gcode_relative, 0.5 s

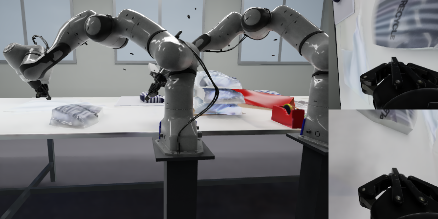R 477 405 120, 24 58 -78, 95 3 31, 0. L 486 948 128, 62 -22 -75, -77 0 -64, 0. Camera -928 453 323, 98 -10 -19, -10 -99 0

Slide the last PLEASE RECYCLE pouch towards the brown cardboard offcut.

T2 G91 G1 X-0.1 Y-6.0 Z-76.9 A-0.1 B0.0 C-0.2 S0.0
